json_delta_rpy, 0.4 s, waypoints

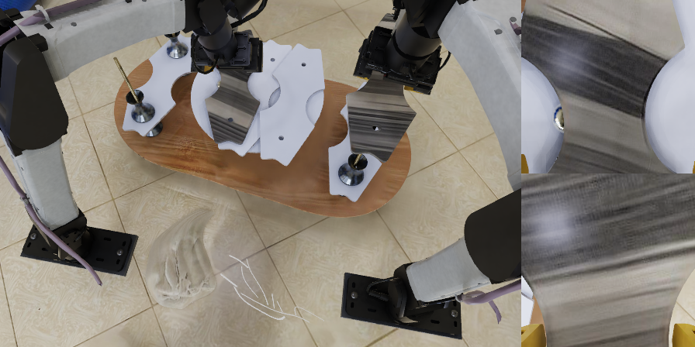R 324 -208 386, 31 -2 -95, -14 -99 -3, 61. L 373 75 304, 35 -3 -94, 10 -99 7, 76. Camera -101 -75 875, 41 8 -91, 18 -98 -1

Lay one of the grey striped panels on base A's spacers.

{"right": {"position": {"x": 7.1, "y": -4.9, "z": 0.7}, "rotation": {"roll": -1.2, "pitch": -0.8, "yaw": -1.5}, "grip": 0.53}, "left": {"position": {"x": 7.4, "y": 2.3, "z": 1.8}, "rotation": {"roll": 1.1, "pitch": -1.8, "yaw": 1.4}, "grip": 0.81}}
